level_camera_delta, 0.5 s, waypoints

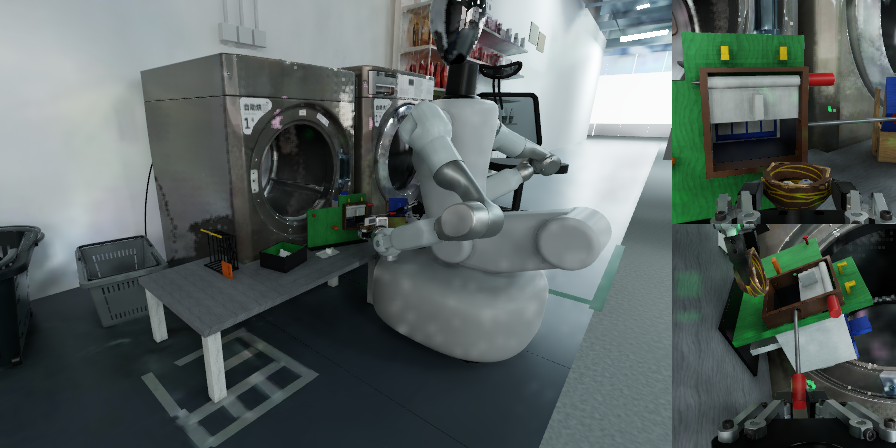R 264 404 1506, -97 20 14, -15 -93 32, 14. L 133 444 1381, -15 17 97, 99 -1 16, 60. Camera 758, 0 29 96, 100 -1 0

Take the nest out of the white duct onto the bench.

R500500500500500500486 L533531512493533501499
